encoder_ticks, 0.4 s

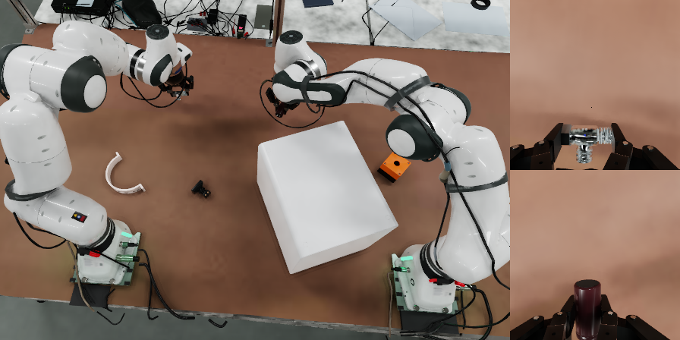R joints 35 48 9 -76 -8 123 66, 548 -31 76, 1 -1 -100, -33 -94 0, 31. L joints -18 26 3 -120 5 152 -31, 602 382 67, 14 2 -99, 19 -98 1, 58. Camera -229 21 1134, 43 3 -90, 8 -100 1
2449,2594,2151,1184,1959,3445,2794,31,1841,2344,2080,688,2109,3779,1700,58

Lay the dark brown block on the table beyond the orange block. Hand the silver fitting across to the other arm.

2448,2599,2153,1195,1969,3437,2792,0,1843,2329,2077,685,2108,3764,1705,17
